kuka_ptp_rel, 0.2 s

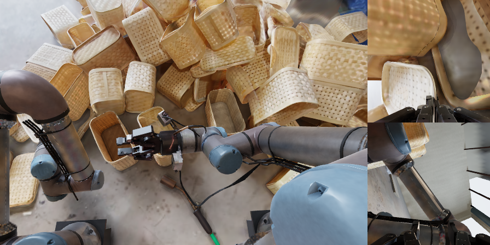R joints 107 -75 139 -110 15 -27, 268 160 403, -10 98 18, 33 -14 93, 46. L joints 94 -18 136 -256 -67 -117, 448 598 61, 64 44 -62, -44 -45 -78, 3. Camera 84 1 956, 42 -4 -91, -5 -100 2

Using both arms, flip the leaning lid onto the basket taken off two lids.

R: PTP_REL {A1 0.00, A2 -0.12, A3 -0.06, A4 0.82, A5 0.08, A6 -0.65}
R: GRIP(49.5)
L: PTP_REL {A1 -0.37, A2 -1.08, A3 1.63, A4 -0.39, A5 0.26, A6 -0.28}
L: GRIP(0.1)
